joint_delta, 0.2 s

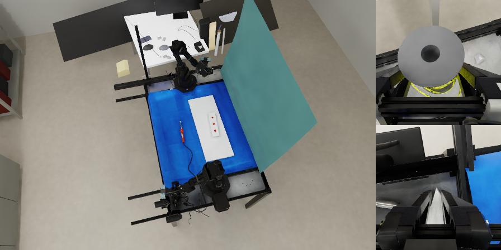R joints 94 2 50 -18 21 28, -319 -468 12, -32 9 -94, 16 99 5, 14. L joints 52 -21 64 47 73 -136, 182 511 99, 25 70 -67, 95 -31 2, 55. Camera -306 -850 1864, 11 44 -89, 97 -24 0

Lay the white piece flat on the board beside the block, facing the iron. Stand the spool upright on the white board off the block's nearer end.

R502432487543572453486 L500500500500500500459
